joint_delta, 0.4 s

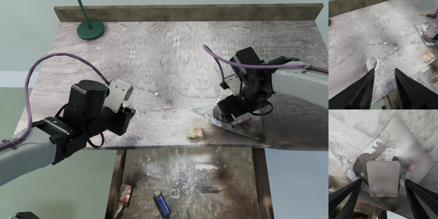R joints 26 121 87 -45 0 -1, 391 -154 31, 16 8 -98, 46 -89 0, 88. L joints -27 81 40 -2 0 0, 339 182 117, 66 -32 -68, -44 -90 -1, 41. Camera 19 29 672, 50 7 -86, 5 -100 -5

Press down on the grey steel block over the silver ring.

R499516488528500499501 L500500500500500500501
